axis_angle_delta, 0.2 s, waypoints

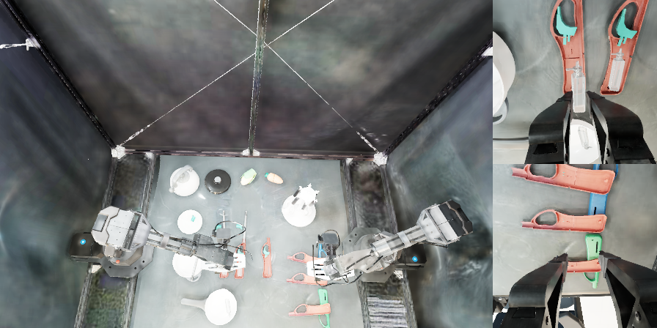R -91 -250 132, 0 0 -100, 1 -100 0, 31. L -66 91 64, -1 -1 -100, 6 -100 1, 12. Camera -206 45 1264, 42 -2 -91, 2 -100 3

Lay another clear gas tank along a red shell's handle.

right position: 0.0 0.0 0.0; rotation: -0.42 0.90 0.11 0.1; gripper: 3.1
left position: 0.4 0.2 -0.4; rotation: 0.85 -0.53 0.00 0.7; gripper: 0.0
